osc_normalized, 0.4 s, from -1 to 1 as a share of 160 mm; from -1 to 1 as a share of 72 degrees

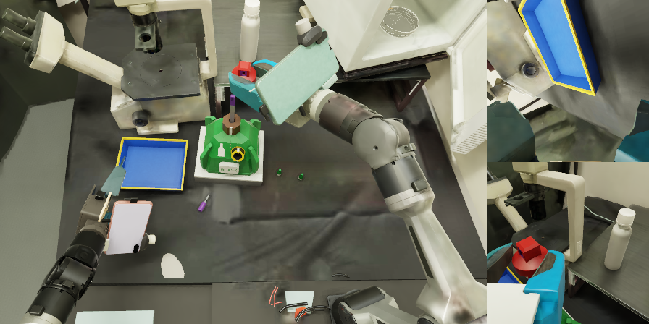R 426 -74 363, 81 49 -33, 53 -85 3, 42. L 344 240 86, 81 -9 -59, -50 43 -75, 26. Camera -2 10 846, 45 -10 -89, -12 -99 5

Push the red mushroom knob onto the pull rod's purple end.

[0.022, 0.021, -0.102, 0.004, 0.005, 0.008, 0.46, 0.003, -0.003, -0.013, 0.002, 0.004, -0.001, 0.62]
